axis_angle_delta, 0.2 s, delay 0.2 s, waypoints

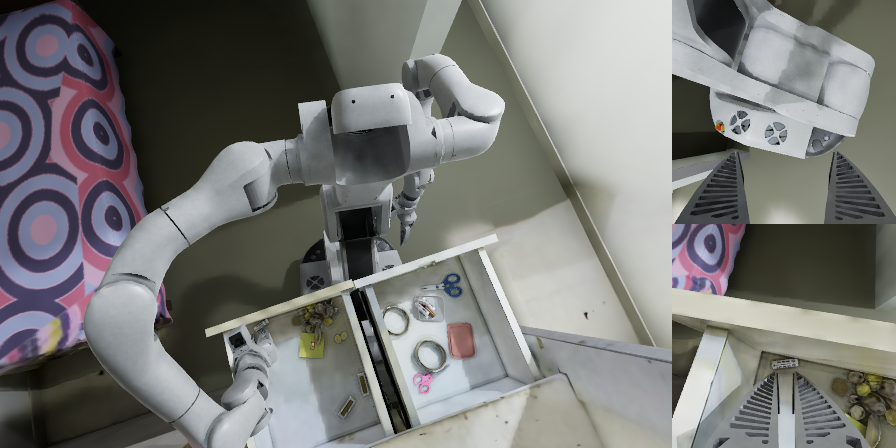R 91 -339 82, -29 -13 -95, -35 94 -2, 19. L -214 184 -268, 37 -15 -92, -90 -31 -31, 119. Base. Camera 20 -102 1055, -23 3 -97, 14 99 0

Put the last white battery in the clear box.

right position: -1.2 -0.7 -2.8; rotation: 0.49 -0.61 0.63 0.5; gripper: 6.0
left position: -0.1 0.0 0.0; rotation: 0.50 0.18 -0.85 0.3
base: 0.0 0.0 0.0
